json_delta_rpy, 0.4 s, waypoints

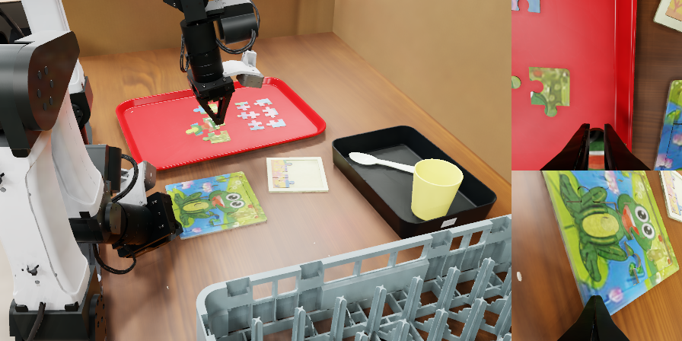R 155 0 18, 64 45 -62, 76 -30 57, 0. L 277 224 82, 15 -1 -99, 6 -100 2, 12. Camera 101 -631 570, 23 78 -58, 96 -28 0

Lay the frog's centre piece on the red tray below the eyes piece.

{"right": {"position": {"x": -3.0, "y": -3.4, "z": -6.0}, "rotation": {"roll": -0.9, "pitch": 0.8, "yaw": 0.5}}, "left": {"position": {"x": -4.7, "y": 53.8, "z": -2.4}, "rotation": {"roll": 1.7, "pitch": 1.4, "yaw": -2.8}, "grip": 0.07}}
